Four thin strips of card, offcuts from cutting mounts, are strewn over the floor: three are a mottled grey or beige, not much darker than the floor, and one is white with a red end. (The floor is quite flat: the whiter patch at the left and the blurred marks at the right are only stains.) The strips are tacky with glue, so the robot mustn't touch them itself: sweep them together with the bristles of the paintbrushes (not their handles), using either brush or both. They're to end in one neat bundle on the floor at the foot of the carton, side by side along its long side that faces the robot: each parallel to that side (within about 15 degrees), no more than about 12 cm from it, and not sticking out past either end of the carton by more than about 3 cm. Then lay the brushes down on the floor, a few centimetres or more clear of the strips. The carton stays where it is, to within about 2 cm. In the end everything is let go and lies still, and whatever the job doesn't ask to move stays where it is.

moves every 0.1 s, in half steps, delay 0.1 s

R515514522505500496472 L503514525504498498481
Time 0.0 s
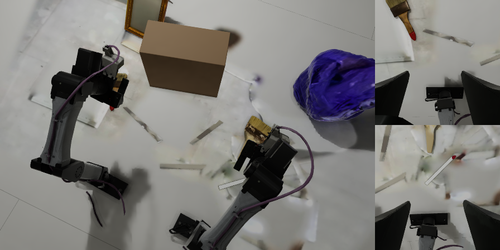C572 R553717285522590538588498453087 L430717349518588543590503456087

R529528544508500494472 L503526549509494496481
R536542554510502493484 L505534566512492497489
R534550557508502494500 L499540567512490497500
R532556558509502496500 L496542566511488495500
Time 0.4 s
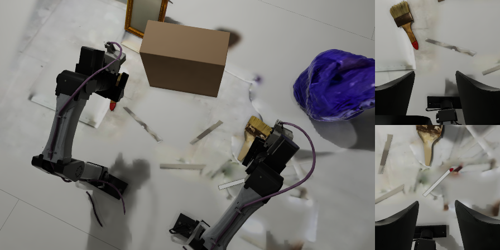C572 R559721292527586544588497453059 L432721358519585549590504457068

R529556557509502496500 L493542565511488495500
R526560556511502495500 L492544563511488495500
R524562555513502494500 L491546564513488494500
R520566552511502495500 L487548561513486494500
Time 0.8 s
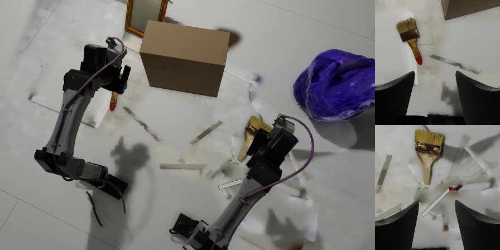C572 R566729303532579552588496452059 L432728369519580557592504462068

R513558547516502492500 L482552560513486494500
R511550546522502490500 L479558559515486495500
R504542536522502490500 L476556553514486496500
R496544529524502489500 L474552543515486495500
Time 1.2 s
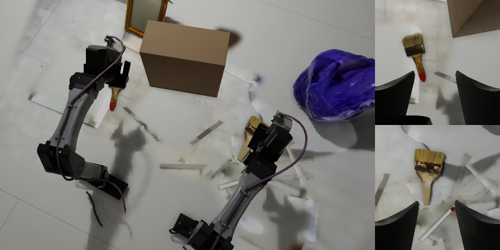C572 R570739313537570561588495452059 L430737380519573566595505468068

R492550526527502487500 L469546541521484492500
R488562521526502490500 L465542534523484492500
R479574508523502493500 L462538522523482493500
R471578498523502493500 L460532514527484492500
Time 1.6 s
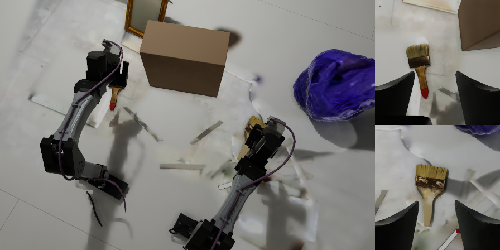C572 R571749319543555571587495451059 L426748388516563576597505475068

R468576493523502493500 L458528509530484493500
R465576483518502496500 L455534499525484493500
R464578475513502500500 L458546491521484492500
R465582472510502502500 L460556486519484493500
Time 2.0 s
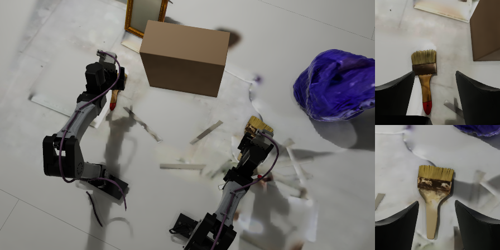C572 R567762319547541578587496450059 L420757390512551585599504483068

R470568479506502504500 L468540489515488495500
R477566484 L469542481511488495500
R487554491 L469544481511488495500
R490546494501502502500 L471552476507488497500
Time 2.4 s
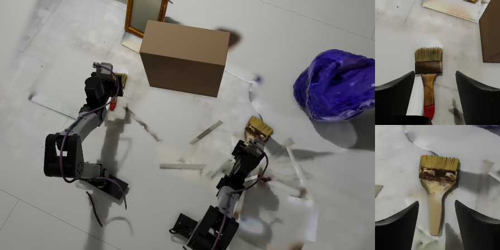C572 R564771316547537580587498450059 L416765388509541591599502489068

R490542494 L475552479504490498500
R489538492 L477540484504492498500
R491528495 L480526490504492498500
R491518495 L484522494504494498500
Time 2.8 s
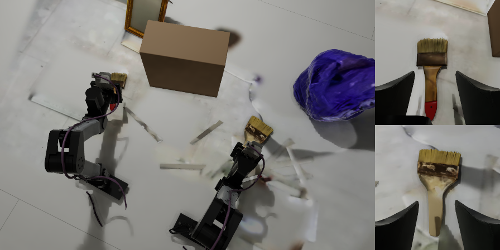C572 R563777315547537580586498450059 L413773384506538592600502493068

R492512497 L488518499
R495508498 L491520500
R495508498 L492518502
R495508498 L492516502
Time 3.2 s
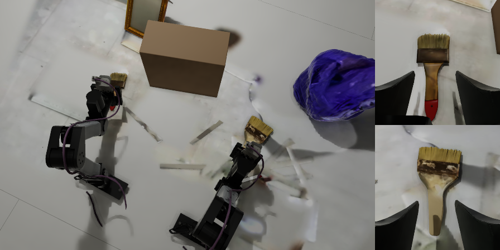C572 R563778315547537580586498450059 L412777383505537593600501494068

R495506498 L492516502
R495506498 L492510502
R495506498 L492504502
R495506498 L493498503
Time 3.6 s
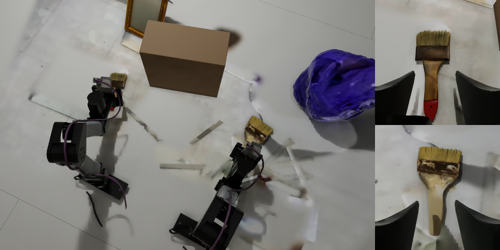C572 R563778315547537580586498450059 L412779383505538593600501494068

R495506498 L491496504
R495506498 L493498503
R497506499 L493498503
R497504499 L493498503
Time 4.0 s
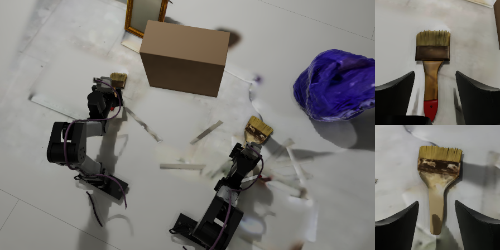C572 R562778315547537580586498450059 L412779383505537593600501494068

L493496503
L492496502
L493496503
L493496503
L493496503
L493496503
L493496503
R502520499 L489516505
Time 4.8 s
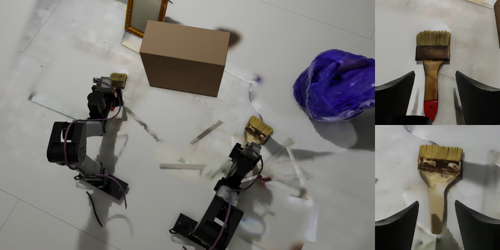C572 R562779315547537580586499449059 L412779383505537593600501494068

R504540498500498500500 L490538507
R502542495 L493542499
R500542491495496504500 L496544497493500499500
R503530496 L496532502
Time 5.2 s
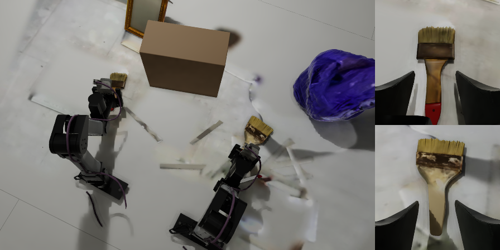C572 R562784315547537580586499449059 L411784384503537593600501496068

R505534496 L495532504
R502530495 L499524503
R503522496 L501518502
R504516498 L504514503
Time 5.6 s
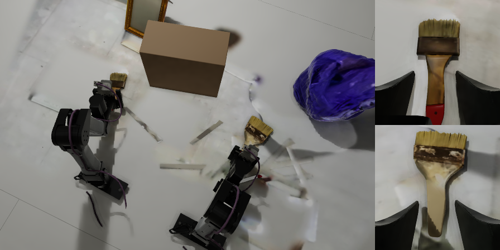C572 R562789315547537580586499450059 L410789384502537593600501497068

R503520496 L503518501
R502520495 L502520499
R502514495 L503520496
R500508496 L502512495
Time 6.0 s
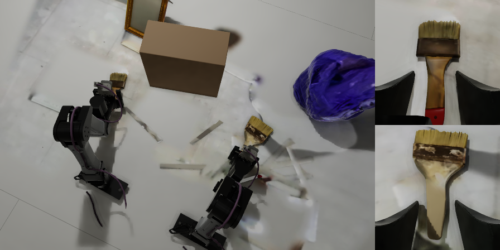C572 R562790315547536581587499450059 L410790385502535594600500497068

R500502496 L502506495494502501500
R500500496496498502460 L502506495494502501460
R500500496496498502460 L502504495496502502460
R500500496498496501460 L503506496496504502460
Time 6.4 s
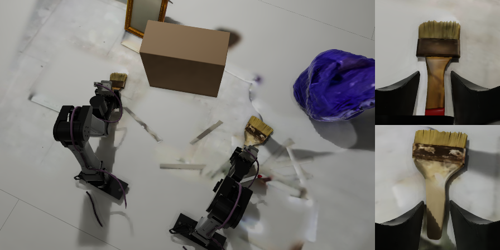C572 R563790315547536580586499450037 L410790385502535594600500497046

R500500496498496501469 L502506495496504502461
R500502496498496501469 L502506495496504502460
R500500496498496501469 L502506495496502502460
L502506495
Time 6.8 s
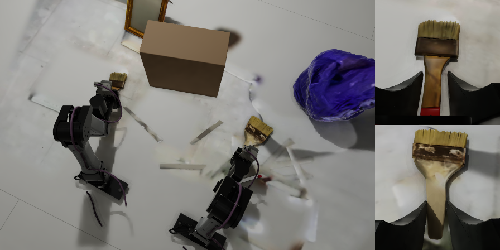C572 R563790315547536580586499450032 L410790385502535594600500497040

L502506495
L505506496
L505506496
L505506496
L505506496
L505506496
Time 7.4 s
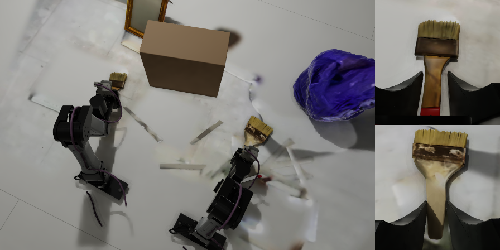C572 R563790315546537581587499451032 L410790385502535594600500497040

L505506496
L505506496
L505506496
L505506496
L503506496
L503506496
L503502496
L503504496
hold
L501502497
L501504497
L501502497
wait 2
L501502497
hold
R507452510497498495490 L506452499500508504490
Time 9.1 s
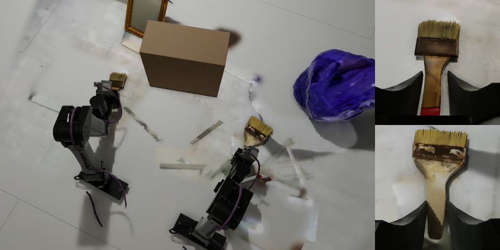C572 R563790314546537581587499451032 L410790385502535594600500497040

R511404519498494490490 L512404501502512508490
R522356532491484482490 L521364488498522514490
R535322550490474474490 L531334485502532519490
R539340555503478470490 L526348512518526514490
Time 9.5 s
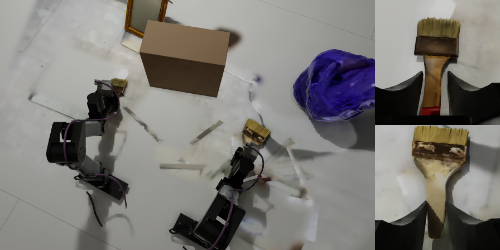C572 R561784312540552576590496456032 L410785376506553585600504491040

R536362552505476469490 L527370511523528511490
R523404531492476477490 L529416482507528510490
R521416526488476479490 L529430468502528510490
R527412534496476478490 L529418473510528506490
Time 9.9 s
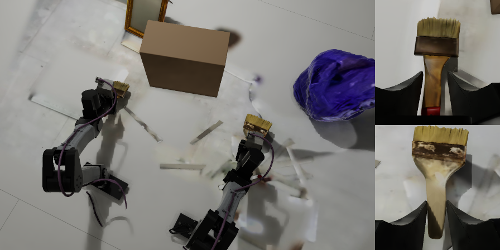C572 R562773314533559574594488468032 L413776368513560579597508477040

R526420536497474479490 L528418469510528506490
R523436531494474483490 L529422462510528506490
R522444532499480485490 L525424488515522504490
R521448530498480487490 L523430487516520501490
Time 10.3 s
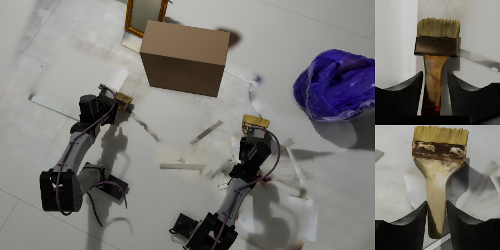C572 R563767314526565571597483481032 L416773356520568571593509465040

R518450525495478489490 L520438473512520501490
R519444526492474488490 L522442457507524501490
R521444530500476487490 L520444477513520500490
R519444531500474487490 L520444477513520500490
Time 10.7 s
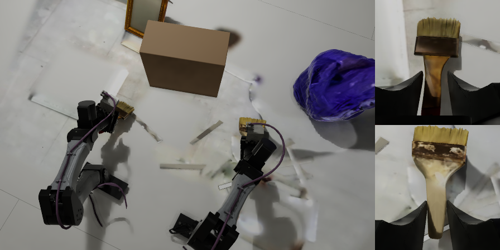C572 R562765313518572567598483492032 L417771345525573564589509456040

R516448524498472490490 L520446464511520499490
R513448523496468491490 L521446450511522499490
R517452527503474488490 L519442480516518497490
R515454528504474489490 L517454481514516498490
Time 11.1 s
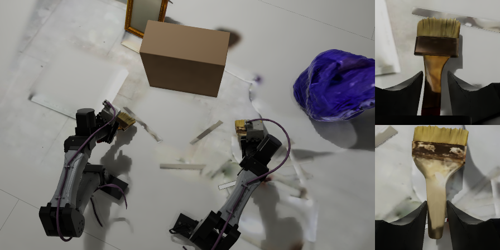C572 R561762312509578562599484506032 L418770333529577557585507448040

R510458522501472493490 L517468465508518498490
R509458518499468494490 L516474450507518497490
R513460523505472491490 L516474468509516496490
R507462519504466494490 L515506489506512495490
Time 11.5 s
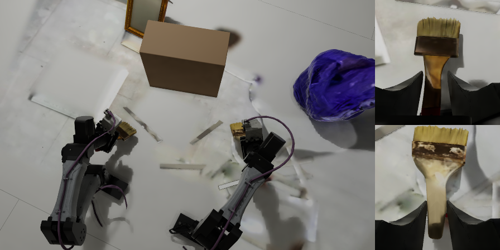C572 R560760310500582557597487519032 L419769323532579552581506441040

R499464512499458498490 L513538500500508496490
R504468518505466497490 L511534504498506496490
R500472520510462498490 L510508511503504496490
R488476508508458503490 L510490517509502496490
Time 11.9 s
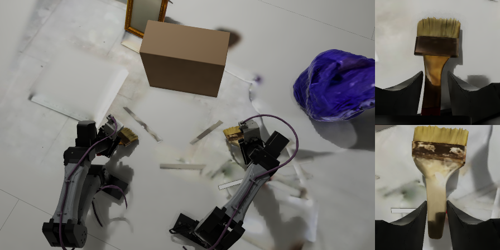C572 R557758307488585551594493535032 L420775320534581548579503439040

R478484500508450507490 L509488518511502495490
R476490500512448507490 L509488518509502496490
R474502501515452508490 L509486518509502496490
R478508504518460509490 L509486518511502495490
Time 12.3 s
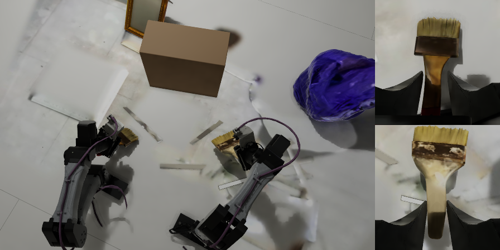C572 R550759301470586542584504554032 L420775320534581548579503438040

R480514505516468510490 L509484518511502495490
R478520500511474510490 L509486518511502495490
R480520500509480509490 L509486518509502496490
R490518507508486507490 L509486518509502496490
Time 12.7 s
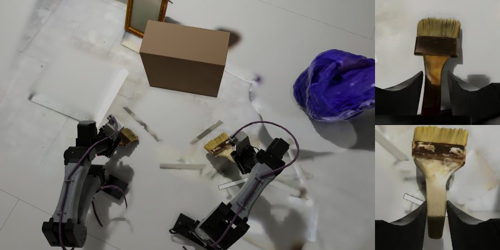C572 R547762299460583539575506566032 L420775320534581547578503438040

R497518512509492505490 L509486518509500496490
R500520513508496503490 L509486518509500496490
R502520513506496504490 L507486519509500496490
R505518515507498501490 L507486519509500496490
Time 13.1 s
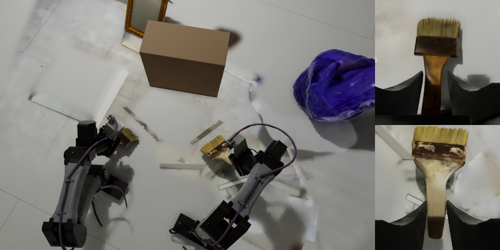C572 R545765298456582537572508568032 L420775320534581547578503438040

R506518517507498501490 L509486518509500496490
R505516515507498501490 L509486518509500496490
R505510515507498501490 L507486519509500496490
R506506517507498501490 L507486519509500496490
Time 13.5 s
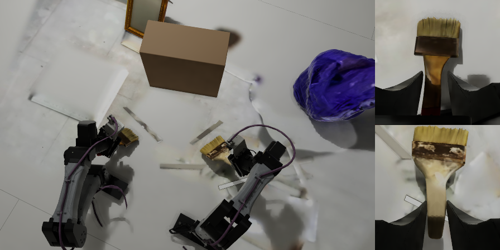C572 R545767298456582537572507569032 L420775320535581547578503438040

R506502517507498501490 L507486519509500496490
R506502517507498501490 L507486519509500496490
R506502517507498501490 L507486519509500496490
R506502517507498501490 L507486519509500496490
R506502517507498501490 L507488514507500497490
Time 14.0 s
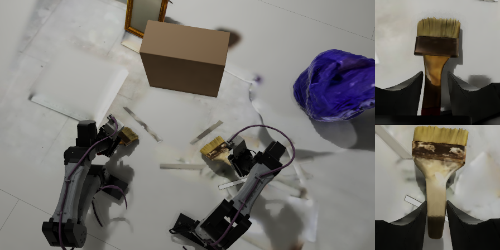C572 R545767298456581537572507569032 L420775321535580549578504438040

R505500515507500501490 L506490508
R505498511 L504492505
R503496507 L504492505
R503496505 L504492505
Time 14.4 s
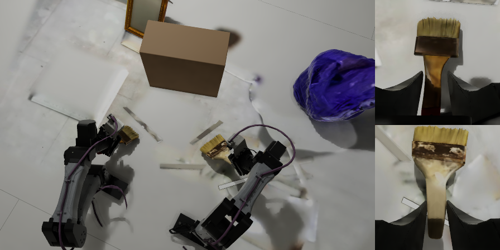C572 R545768299455580539572506569032 L420775321535579550578505438040

R503498505 L504492505
R503498505 L503492505
R503498505 L503492505
R502498504 L503492505
R502498504 L503492505
R502498504 L503492505
R502498504 L503492505
R502498504 L503492505
R502498504 L502494504
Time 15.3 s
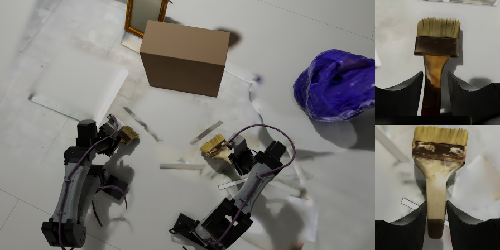C572 R545768299455580540572506569032 L421774321535579550578504438040

R502498504 L502494504
L502494504
L502494504
L501494502
L501494502
L501494502
L501496502
L501496502
L501496502
L501496502
L499500498
L496506495498502501490
L495524498497500504490
L495542503498498505490
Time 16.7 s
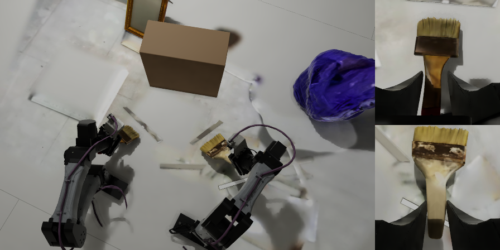C572 R545768300455580540572506569032 L421774322536578550578504438040

L498546505496496506490
L501546502492496506490
L512522521487494510490
L519504535485494516490
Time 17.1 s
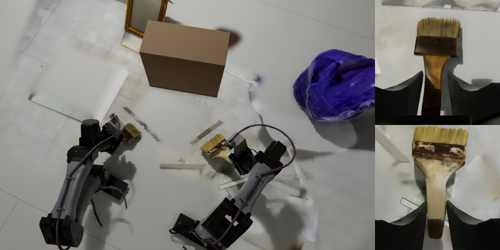C572 R545768300455580540572505569032 L423778325536577552577506437040

L525500543485492516490
L525496552493490514490
L528504551498492510490
L531506552501496506490
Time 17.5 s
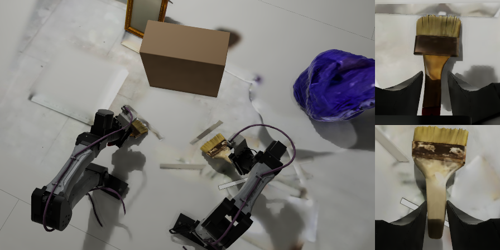C572 R545768300455580540572505569032 L430779331535582545575504434040

L532506549502498504490
L534506548502500504490
L537504545
L539504546503500505490
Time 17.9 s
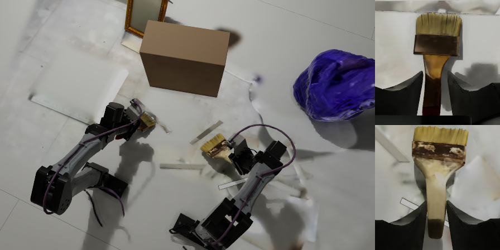C572 R545768300455580540572505569032 L438780339537582544573504432040

L547502544503492505490
L555500542501486506490
L559500536501474506490
L559498532500464504490
